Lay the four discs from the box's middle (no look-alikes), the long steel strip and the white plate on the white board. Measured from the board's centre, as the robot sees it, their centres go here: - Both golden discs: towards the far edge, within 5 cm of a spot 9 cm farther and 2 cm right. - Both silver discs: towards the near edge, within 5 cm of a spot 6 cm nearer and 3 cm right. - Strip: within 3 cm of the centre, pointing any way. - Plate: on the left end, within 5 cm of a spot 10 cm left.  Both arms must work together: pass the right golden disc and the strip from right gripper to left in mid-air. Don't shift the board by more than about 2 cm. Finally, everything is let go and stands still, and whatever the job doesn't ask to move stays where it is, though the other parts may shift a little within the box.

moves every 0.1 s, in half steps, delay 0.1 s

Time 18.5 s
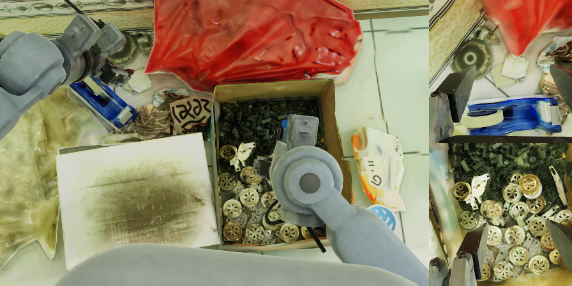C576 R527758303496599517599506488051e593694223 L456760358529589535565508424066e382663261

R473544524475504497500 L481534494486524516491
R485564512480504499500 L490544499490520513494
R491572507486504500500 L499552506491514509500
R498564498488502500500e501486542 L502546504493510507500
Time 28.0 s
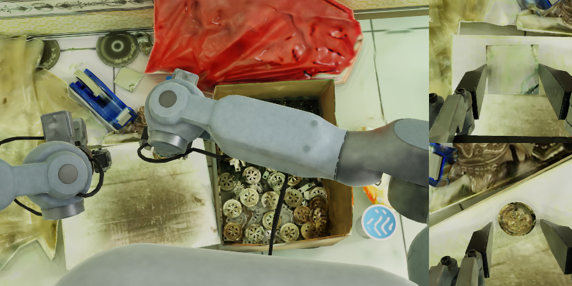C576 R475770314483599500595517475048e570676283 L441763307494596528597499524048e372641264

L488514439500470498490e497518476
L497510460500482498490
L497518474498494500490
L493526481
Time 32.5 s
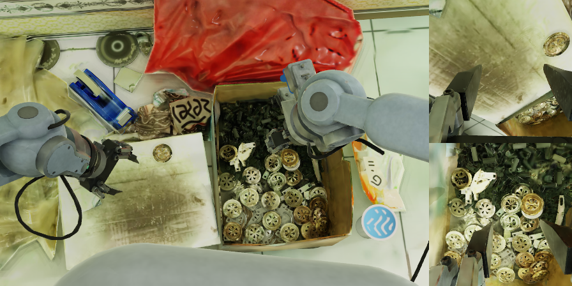C576 R536762315490599501594510532048e615648276 L462759300532595503547482586059e370646253

R528554500502490498500e490488517 L528490511492482483500
R527556492499492496500e485482526 L522492511492484485500
R520544501501494496500 L513494508494486489500
R513538504 L511494509495488493500
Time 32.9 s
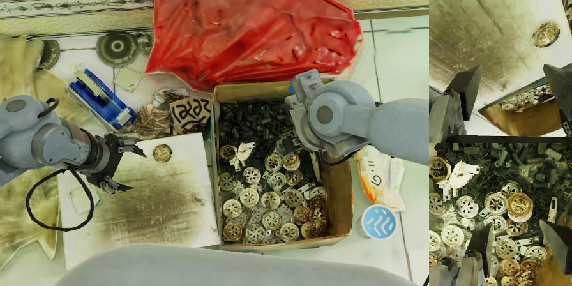C576 R540771315490600501592508538048e614646277 L467758302541591501536483592059e373656243

R506536499500498500500 L511494505495492493500
R503530496e478486529 L509494507497494494500e517532474
R504524498500498498500e476476535 L505496505498494496500
R508518503 L506496503498496496500
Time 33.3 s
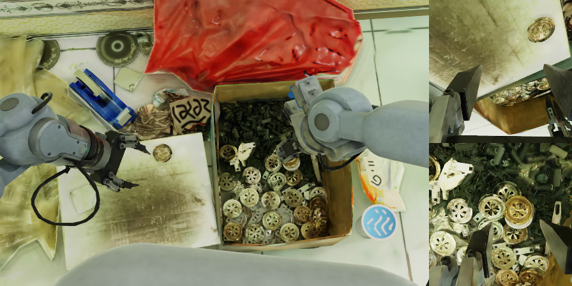C576 R541778315490600501591508540048e611646280 L469757303545589501529484594059e376664237

R508516503 L502498504498496496500e517526476
R504516501 L504498503e522536469
R502518500500498500500e481486523 L504496503499496496500
R504516498e479482527 L503494506499496496500
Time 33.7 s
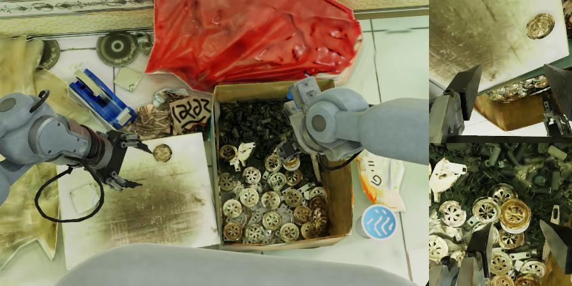C576 R541781315491600501591508540048e609645283 L470757303547588501527485595059e379668234

R508508501 L501498504e514518482
R506502501 Le514518484
hold
hold
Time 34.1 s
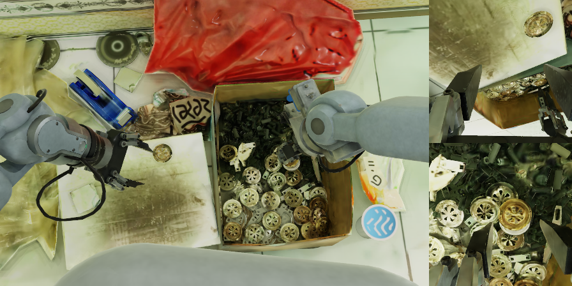C576 R542782315491600501591508541048e606643286 L471757303548588501526485595059e381670232

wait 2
R500516500
R500530500
R500534498
R502528498e478506515
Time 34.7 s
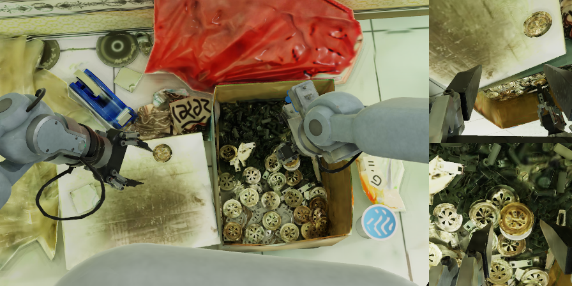C576 R541786315491600501591508541048e605645286 L470757303548588501526484595059e381670232

R500518500e480496517
R504510501
R504504503500498498482
R502502500500498500482
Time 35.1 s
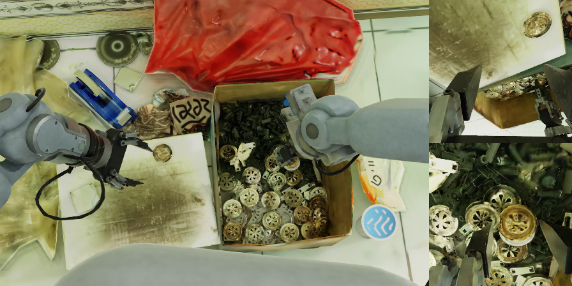C576 R541789315491600501591508541046e602645288 L470757303548588501526484595060e381670232

R500500500500500500487
R502500500500500500494
R502500500500500500494
R502500500500500500494
R502490500500500500504
R502480500
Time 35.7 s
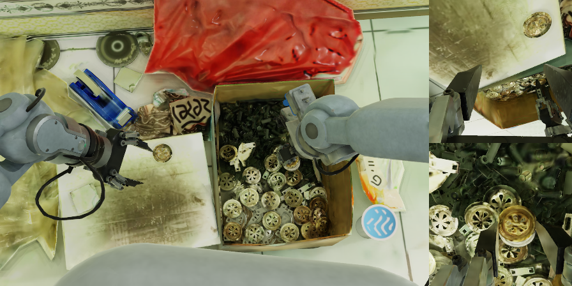C576 R541789315491600501591508541038e602645289 L470757303548588501526484595060e381670232

R488442502
R476408503e515440510
R473432508e507454509
R488474504
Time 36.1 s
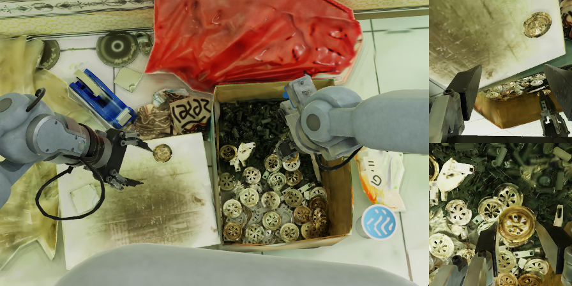C576 R539777316491600501591508541038e604639289 L470757303548588501526484595060e381670232

R501500494
hold
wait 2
R485474496498504500500 L508498501498494496495
R471450492498508502500 L515498504495490491495
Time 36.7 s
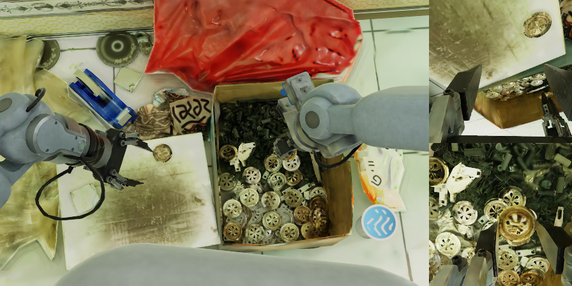C576 R538775315491600501591508541038e605636290 L470757303548588501525485596059e381671231

R453434496499506506500 L519498508494488489500e535540471
R466454498 L509500507497492494500e540544467
R460460499501506504500 L515498506495490491500
R449460493499510504500e484480516 L515496510494488489500
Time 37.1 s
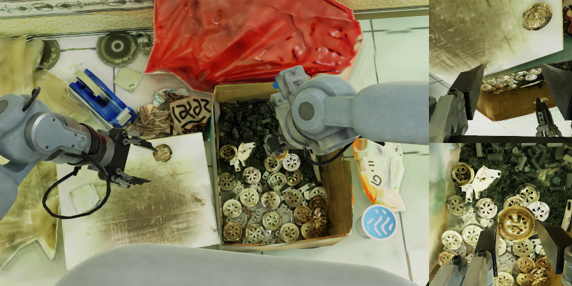C576 R532765313490599500593510535038e605632291 L474756304554584502517487598056e388678226

R437456494497510506500e478480519 L517498508495488491500e545540472
R433472497499508506500 L517498508495488491500e556548466
R427486497499510506500 L523496507494486487500
R416492491497512506500 L515498510494486489500
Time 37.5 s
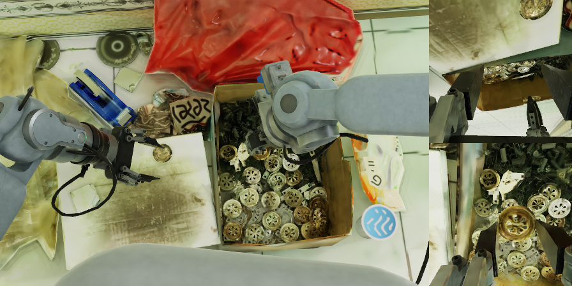C576 R521759312486599499595514528038e602631293 L477756305559581503510490599056e394684222

R447496497499508504500 L511500507495492493500e542528482
R447498497499508504500 L511498507495492495500e552534479
R437498496497512504500 L517496510495488491500
R420496492497510506500e470544504 L515496508495486491500
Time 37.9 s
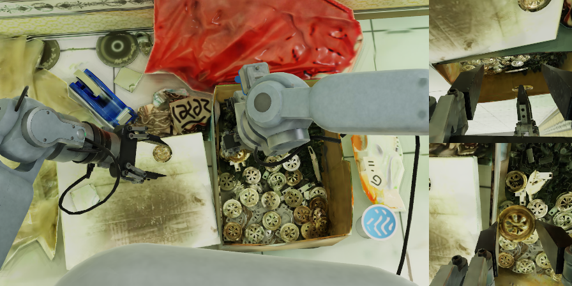C576 R510759311484599498596517521038e596635296 L480755307563577504503493600056e402689219

R445498499499508504500e483542496 L511500505497490492500
R451500496497508506500 L511498505497494492500e539520487
R455500498499508504500 L509498507497494494500e543522488
R457498497499506504500 L509498509497492494500
